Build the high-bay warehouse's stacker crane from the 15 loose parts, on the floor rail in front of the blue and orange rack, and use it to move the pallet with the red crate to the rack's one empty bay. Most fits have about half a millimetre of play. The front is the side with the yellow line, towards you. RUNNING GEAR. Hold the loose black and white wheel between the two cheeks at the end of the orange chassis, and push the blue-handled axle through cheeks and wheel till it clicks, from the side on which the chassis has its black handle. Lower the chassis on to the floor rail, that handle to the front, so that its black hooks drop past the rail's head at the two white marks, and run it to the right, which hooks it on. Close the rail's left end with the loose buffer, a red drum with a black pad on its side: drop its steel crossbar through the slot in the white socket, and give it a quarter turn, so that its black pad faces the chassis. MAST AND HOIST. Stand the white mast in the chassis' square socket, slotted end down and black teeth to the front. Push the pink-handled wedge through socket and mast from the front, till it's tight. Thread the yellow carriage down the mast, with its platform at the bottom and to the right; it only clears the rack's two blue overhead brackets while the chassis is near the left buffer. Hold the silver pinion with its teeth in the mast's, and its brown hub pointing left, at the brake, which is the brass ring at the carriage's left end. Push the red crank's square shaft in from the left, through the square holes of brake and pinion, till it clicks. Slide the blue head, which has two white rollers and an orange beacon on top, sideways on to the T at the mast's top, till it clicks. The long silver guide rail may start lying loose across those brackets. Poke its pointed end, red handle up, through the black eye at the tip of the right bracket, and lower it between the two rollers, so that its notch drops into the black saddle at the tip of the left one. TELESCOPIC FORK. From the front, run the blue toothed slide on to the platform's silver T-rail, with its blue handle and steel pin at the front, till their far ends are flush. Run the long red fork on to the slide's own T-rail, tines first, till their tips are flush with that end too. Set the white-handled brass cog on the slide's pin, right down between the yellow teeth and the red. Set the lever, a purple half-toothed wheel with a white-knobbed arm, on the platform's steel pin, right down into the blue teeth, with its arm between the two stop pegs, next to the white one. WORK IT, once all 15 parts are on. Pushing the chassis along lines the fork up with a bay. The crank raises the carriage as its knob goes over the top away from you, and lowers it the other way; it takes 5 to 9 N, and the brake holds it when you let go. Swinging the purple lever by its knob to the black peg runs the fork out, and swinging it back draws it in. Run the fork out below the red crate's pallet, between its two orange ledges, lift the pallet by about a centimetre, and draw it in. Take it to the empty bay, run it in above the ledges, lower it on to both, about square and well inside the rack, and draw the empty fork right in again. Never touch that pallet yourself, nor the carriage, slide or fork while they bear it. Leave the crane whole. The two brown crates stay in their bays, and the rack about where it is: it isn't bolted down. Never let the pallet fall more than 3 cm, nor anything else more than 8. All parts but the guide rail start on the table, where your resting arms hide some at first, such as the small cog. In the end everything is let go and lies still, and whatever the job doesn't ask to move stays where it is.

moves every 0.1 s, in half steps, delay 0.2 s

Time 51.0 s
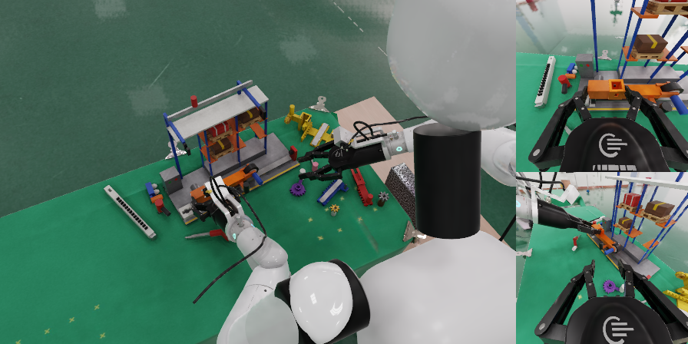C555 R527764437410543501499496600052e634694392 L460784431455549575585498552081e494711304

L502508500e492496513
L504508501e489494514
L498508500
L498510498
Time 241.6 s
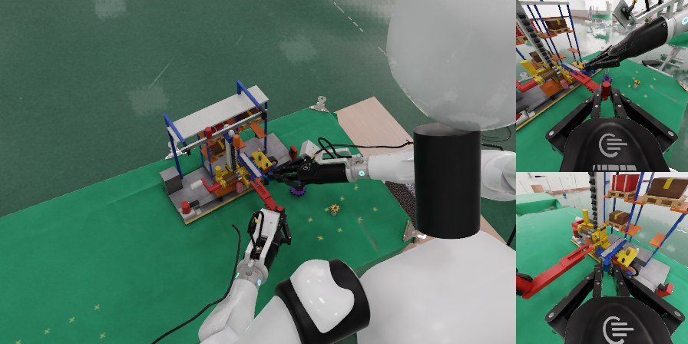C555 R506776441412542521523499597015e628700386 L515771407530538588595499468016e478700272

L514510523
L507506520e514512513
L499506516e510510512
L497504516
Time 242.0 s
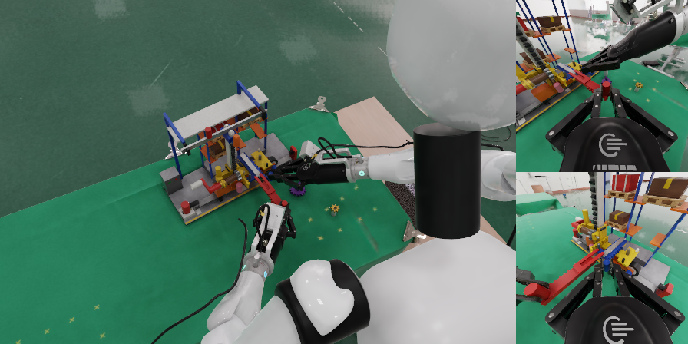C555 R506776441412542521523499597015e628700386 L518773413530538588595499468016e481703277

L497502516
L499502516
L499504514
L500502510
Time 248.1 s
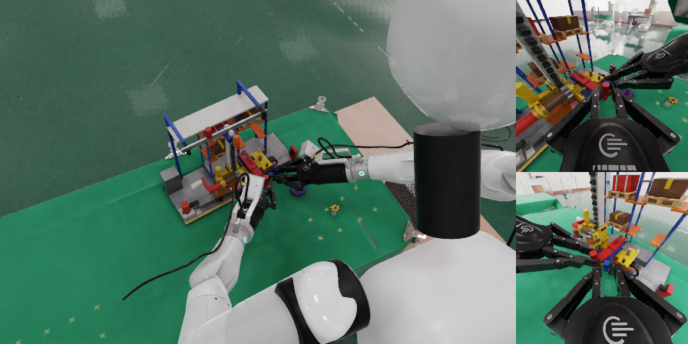C555 R506775440411541521523499597021e630700386 L505774435529537588595500469023e477704299

R567470488480506507515 L545514464491512504524
R552468492482506507511 L560518473491514504517
R547468490482506509500 L557520480493514505500
R547464490480506510500 L560524485493514505500
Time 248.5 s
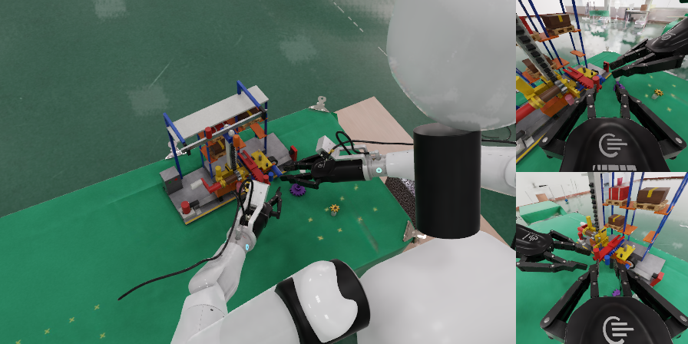C555 R516769437410540519524508597034e641696385 L510774427533541585593500464045e473702294

R549464491478506510500 L566524484493516505500
R547462490478506510500 L570522487493516505500
R547462490478506510500 L570522487493516505500
R547464490480506510500 L572522487493516505500
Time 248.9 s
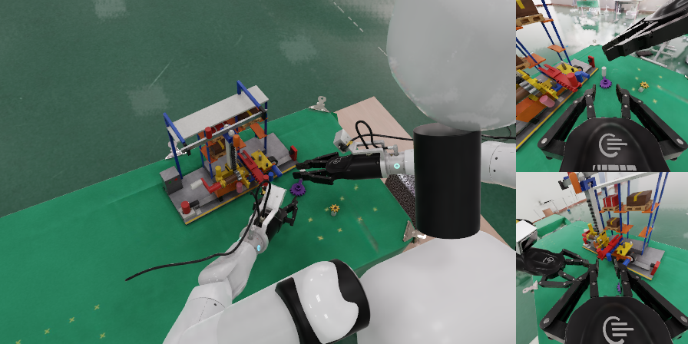C555 R525762435408536517527524593035e650692384 L522779423539546579590500455047e471700297

R547462490480506510500 L570522485493516505500
R547462488478506510500 L572522485495516505500
R547462490478506510500 L570522487495516505500
R547462490478506510500 L572522487495518505500
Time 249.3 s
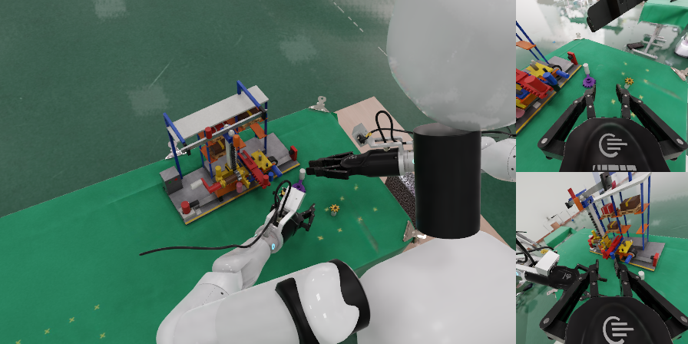C555 R534755432407532515528540587035e657688382 L535784420546552572584500446047e470699304

R545464490480504510500 L565520488495516505500
R540470493482504509500 L557518488495514505500
R529478495487504506500 L544514492497510504500
R525480495489504504500 L523504498
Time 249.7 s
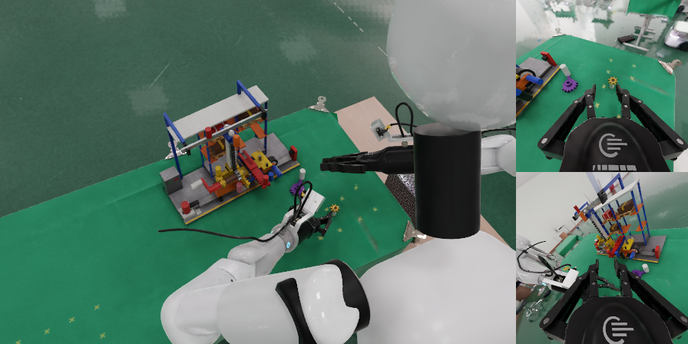C555 R542748430405528514527554579035e662684380 L548789417551556565578500438047e470698312

R525478497489504506500 L508502500
R523480498489504506500
R518486499491502504500
R516488499493502503500
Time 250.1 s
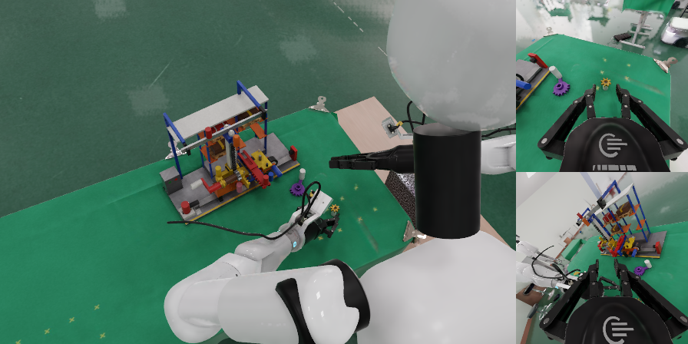C555 R547744428404525514527562574035e665681379 L552790416553557563576500435047e471697315

R514488501494502501500
R513488498493502503500
R513490498495502503500
R513492498495502503500
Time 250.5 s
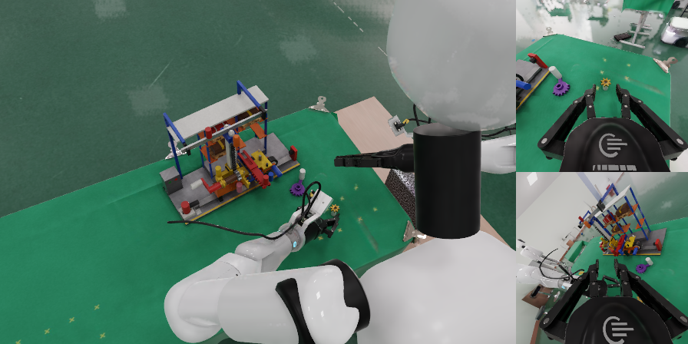C555 R549741428404524513526566570035e666680378 L552790416553557563576500435047e471697316

R510494502
R506496503
R504498503
R501498504
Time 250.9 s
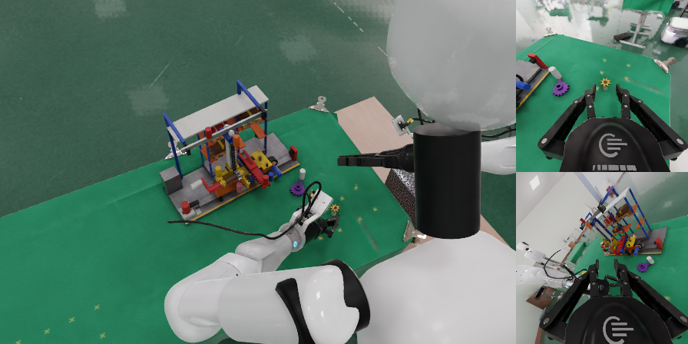C555 R551740427404523513526568569035e667679378 L552790416553557563576500435047e472698316

R501498504
R501498504
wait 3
L512514512500492500500
L523528527500482500500
L532526524500486500500
L525518521
L505508515500500500460
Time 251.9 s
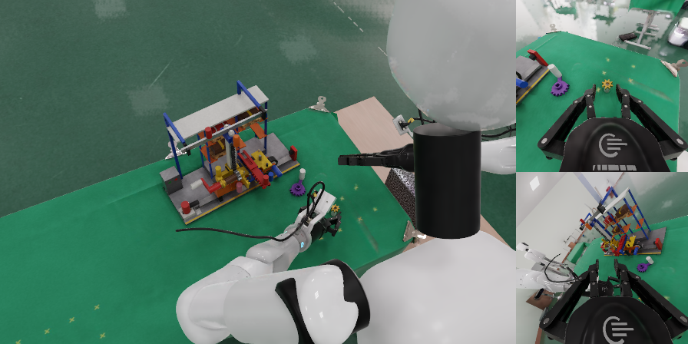C555 R551740427404523514526568568035e667679378 L555793420548557566581500441047e476701315

L503502505500500500460
L504498501500500500464
L504500499500500498475
L502500498500500498475
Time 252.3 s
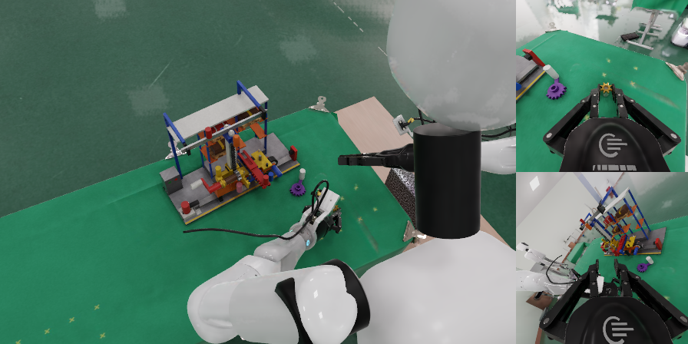C555 R551740427404523514526568568035e667679378 L556795422547558567581501442026e480703317

L500500498500500500475
L500488498
L494480501
L485462505
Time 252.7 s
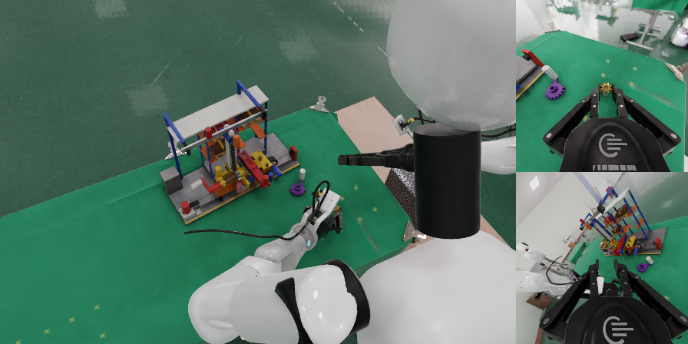C555 R551740427404523514526568568035e667679378 L557794422547557567581500442026e480703317

L480448507
L486464508
L489490504
L496504497
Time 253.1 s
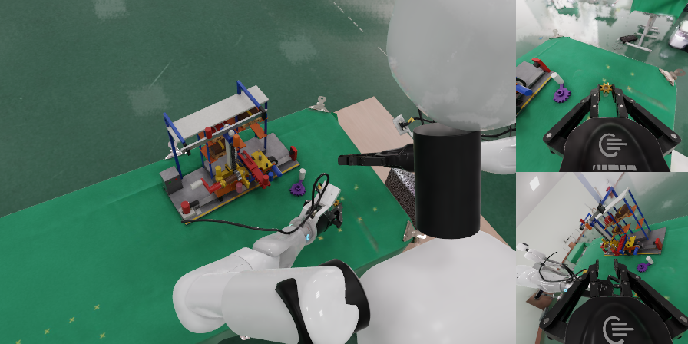C555 R551740427404523514526568568035e667679378 L556787423548557567581500442026e474698320

hold
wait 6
L496490499494492487490
L494482501491482474490
L491480502487478469490
